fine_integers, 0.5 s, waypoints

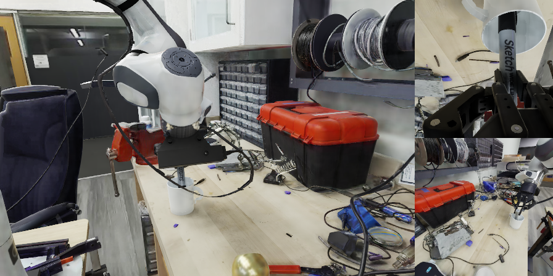R 402 183 128, 10 61 -78, -98 17 1, 20. Camera 227 -482 394, 35 90 -28, 93 -37 -4
40156,18295,12848,-16485,19712,5832,1967

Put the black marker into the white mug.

39869,18133,12755,-16476,19723,5710,0
